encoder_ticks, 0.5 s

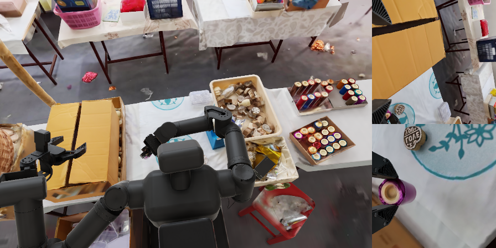R joints 103 -173 -89 -103 43 -28 73, 299 189 125, 24 30 -92, -63 77 9, 43. L joints 63 49 118 -137 82 75 -41, 270 439 424, 75 -29 -59, -38 -93 -2, 108. Camera -193 -15 1288, 49 -3 -87, -10 -99 -2
3220,81,1034,874,2533,1728,2877,43,2765,2602,3394,494,2982,2904,1576,108

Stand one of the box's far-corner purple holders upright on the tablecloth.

3250,80,1065,897,2585,1735,2840,0,2765,2602,3394,494,2982,2904,1576,108
